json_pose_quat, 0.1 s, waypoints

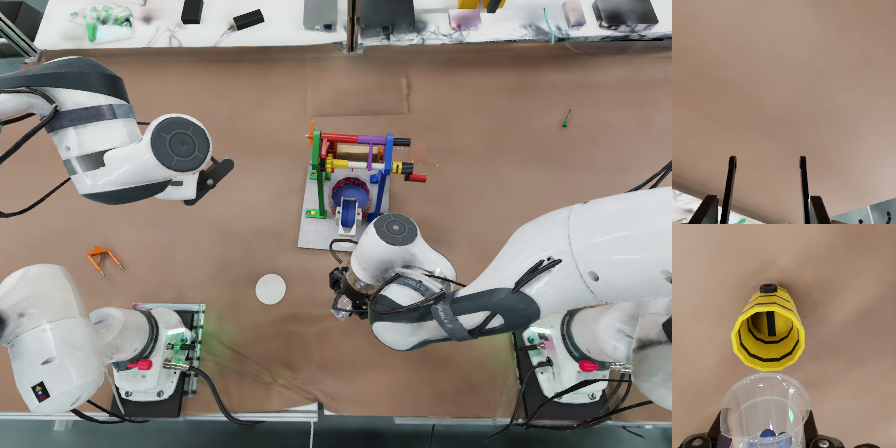R 67 26 95, -25 23 -94, -71 -71 1, 44. L 378 403 309, 44 48 -76, -75 67 -1, 57. Camera -10 28 930, 33 2 -94, 0 -100 -3
{"right": {"position": [0.067, 0.026, 0.095], "rotation": [0.061, -0.910, 0.378, 0.161], "gripper": 0.044}, "left": {"position": [0.378, 0.403, 0.309], "rotation": [0.317, -0.385, 0.856, 0.138], "gripper": 0.057}}

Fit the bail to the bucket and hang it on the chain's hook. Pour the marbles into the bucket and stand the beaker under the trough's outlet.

{"right": {"position": [0.074, 0.020, 0.093], "rotation": [0.092, -0.899, 0.371, 0.213], "gripper": 0.004}, "left": {"position": [0.378, 0.403, 0.308], "rotation": [0.317, -0.387, 0.855, 0.138], "gripper": 0.016}}
